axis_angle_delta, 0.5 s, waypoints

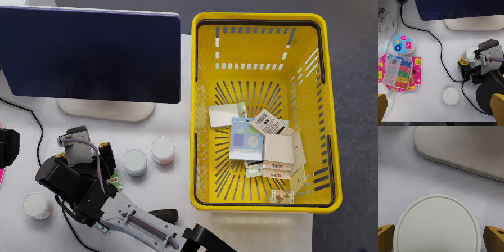R 342 239 44, 71 28 -65, 36 -93 -1, 74. L 275 350 316, 46 1 -89, 0 -100 -1, 94. Camera 64 -38 1088, 33 4 -94, 12 -99 0

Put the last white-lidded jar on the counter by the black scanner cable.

right position: -1.4 -3.5 11.4; rotation: 0.86 -0.30 -0.41 3.0; gripper: 7.4
left position: 0.0 0.0 0.0
